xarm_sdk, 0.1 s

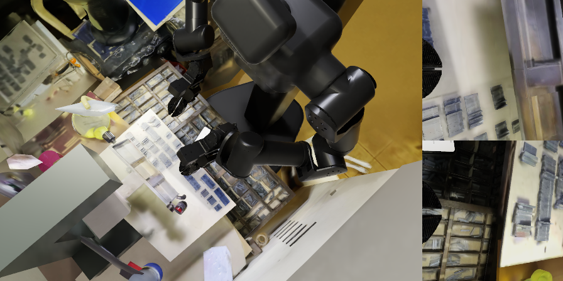R 227 -167 -75, 64 3 -77, 13 -99 7, 7. L 344 46 25, 60 -10 -79, -17 -99 0, 3. Camera 385 219 1176, -15 -16 -98, -74 67 1
right.set_servo_cartesian([227.0, -167.5, -75.0, 174.9, -39.7, 10.5])
right.set_gripper_position(57)
left.set_servo_cartesian([344.1, 46.0, 25.1, -179.9, -37.8, -9.9])
left.set_gripper_position(22)

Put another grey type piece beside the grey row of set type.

right.set_servo_cartesian([234.1, -170.5, -110.8, 172.1, -39.6, 12.8])
right.set_gripper_position(54)
left.set_servo_cartesian([344.0, 45.8, 25.0, -180.0, -37.8, -9.9])
left.set_gripper_position(54)
